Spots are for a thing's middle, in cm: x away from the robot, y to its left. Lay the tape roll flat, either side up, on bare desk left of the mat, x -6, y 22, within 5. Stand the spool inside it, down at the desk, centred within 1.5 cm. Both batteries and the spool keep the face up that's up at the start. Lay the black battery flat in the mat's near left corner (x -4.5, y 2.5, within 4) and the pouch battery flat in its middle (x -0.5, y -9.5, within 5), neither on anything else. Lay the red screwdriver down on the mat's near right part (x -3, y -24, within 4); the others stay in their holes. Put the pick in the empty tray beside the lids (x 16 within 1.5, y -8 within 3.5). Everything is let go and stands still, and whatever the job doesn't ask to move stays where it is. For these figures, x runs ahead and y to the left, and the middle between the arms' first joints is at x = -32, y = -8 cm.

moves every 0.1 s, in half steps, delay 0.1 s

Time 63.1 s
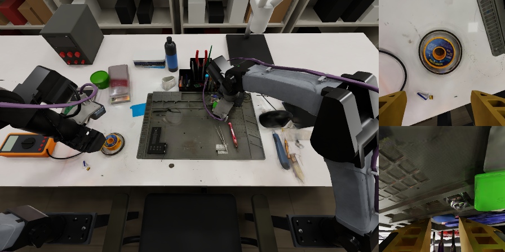C563 R544634351525587542414500551025 L425611294507599515591500458063

R501532471485498495500 L499494498
R501532471485498495500
R501532471485498495500
R501532471485498495500
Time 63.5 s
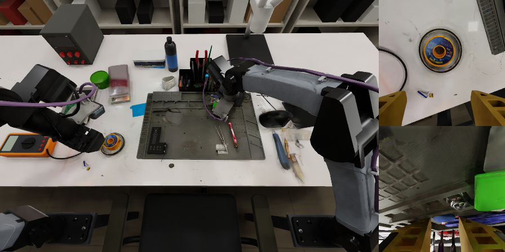C563 R544634351525587542414500551025 L425610294506599514591500458063

R501532471485498495500
R501532471485498495500
R501532471485498495500
R501532471485498495500
R501532471485498495500
R501532471485498495500
R501532471485498495500
R501532471485498495494
R501532471485498495494
R499532472486498497500
R499532475486498497500
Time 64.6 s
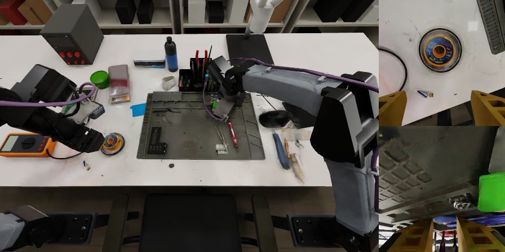C563 R544634350525587542414501551021 L425610294506599514591500458063

R499532475486498497500
R499532475486498497500
R499530475486498497495
R498532473486498497495
R499532475486498497495
R499532475486498497506
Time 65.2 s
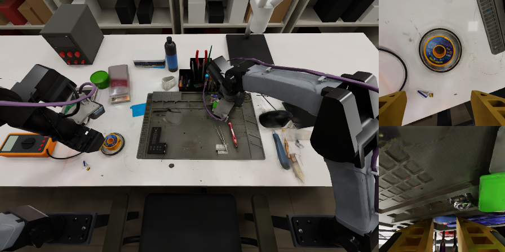C563 R544634350525587542414501551020 L425610294506599514591500458063

R499530475486498497500
R499532475486498497500
R499532475486498497500
R499532475486498497500
R499532475486498497500
R499532475486498497500
R498532473486498497500
R498532473486498497500
R499532475486498497500
R499532475486498497500
R499532475486498497500
R496512479491498501500
R494492483495498503500
R492470486500498504500
R488448491505498509500
R489428490505498509500
R491408489508498509500
R492396484511504510500
R494388475511508510500
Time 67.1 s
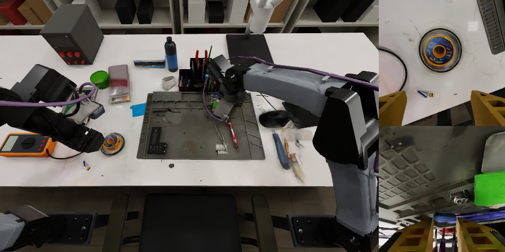C563 R543632348524588540413501550020 L425610294506599514591500458063

R492394476512512509500
R492406491518514510500
R495418503521516511500
R495422510523516511500
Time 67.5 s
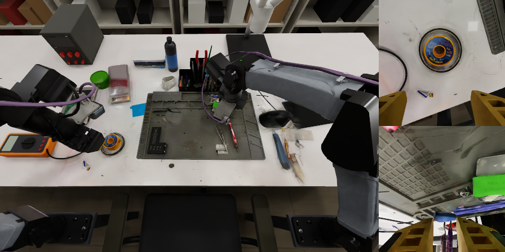C563 R542627341525590535415503552020 L425610294506599514591500458063

R493418511523514511500
R491414512526514512500
R494416518525512510500
R496420524525508510500
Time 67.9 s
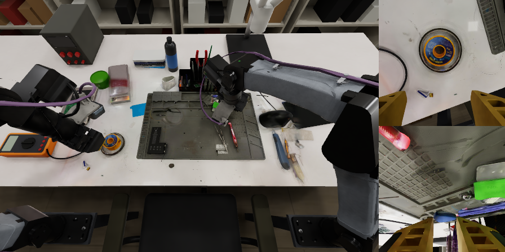C563 R542626338526590534418503557020 L425610294506599514591500458063

R498424527525506510500
R497424530527506509500
R497424530527506509500
R497426530524504509500
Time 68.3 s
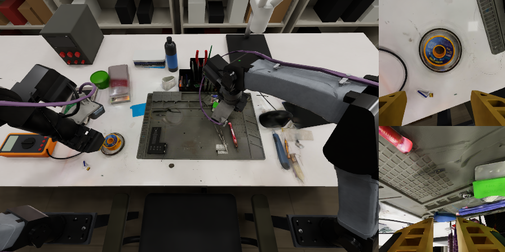C563 R542626338526591533419502558020 L425610294506599514591500458063

R497428530524504509500
R497428530524504509500
R497428530526504508500
R497428530526504508500
R497428530524504509500
R497428530524504509500
R497428530526504508500
R497428530526504508500
R496428531526504508500
R497428530526504508500
R496428531526504508500
R496428531526504508500
R496428531524504509500
R496428531526504508500
R496428531526502508500
R496428531526502508500
R497428533526502508500
R497428533526504508500
R496428531526504508500
R491424527526514519500
R486420523528526530500
R481416519529538539500
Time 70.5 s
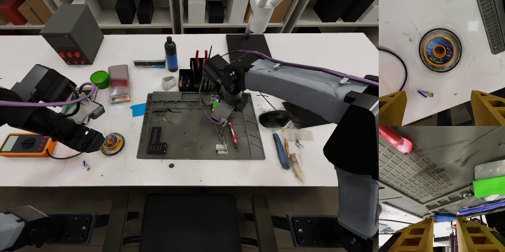C563 R542625337526591533420501560020 L425610294506599514591500458063

R477416516527544544500
R478418514527546547500
R477424512525546548500
R476426510523548549500
